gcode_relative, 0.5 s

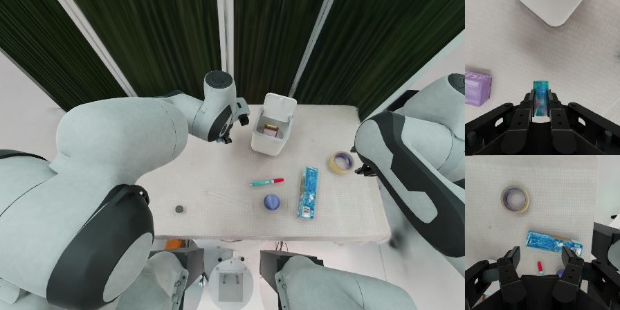R 351 -374 279, 0 0 -100, -100 0 0, 60. L 494 46 137, 3 0 -100, -93 -36 -3, 15. Camera 109 2 873, 39 1 -92, 3 -100 0

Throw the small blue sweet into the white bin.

T1 G91 G1 X0.0 Y0.0 Z0.0 A0.0 B0.0 C0.0 S60.3
T2 G91 G1 X8.1 Y-53.4 Z76.0 A0.9 B-3.8 C-17.2 S0.2
